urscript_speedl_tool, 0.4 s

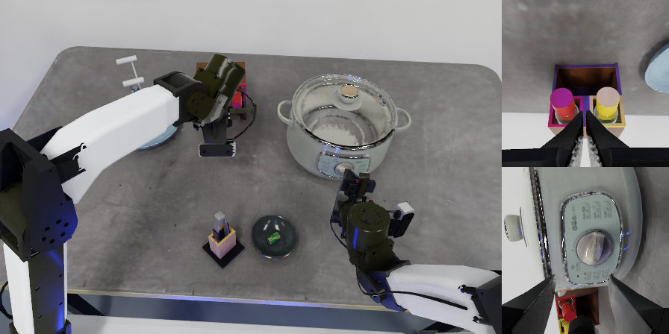R 200 613 407, 1 26 96, -7 96 -26, 43. L -66 563 545, 2 78 63, -100 2 0, 0. Camera 726, 1 81 58, 100 -1 0

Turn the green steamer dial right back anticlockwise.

speedl(in_tool([0.009, 0.031, -0.011, 0.09, 0.04, 0.18]), a=5) # right
rq_move(134) # right
speedl(in_tool([0.000, 0.000, 0.000, 0.00, 0.00, 0.00]), a=5) # left
rq_move(255) # left
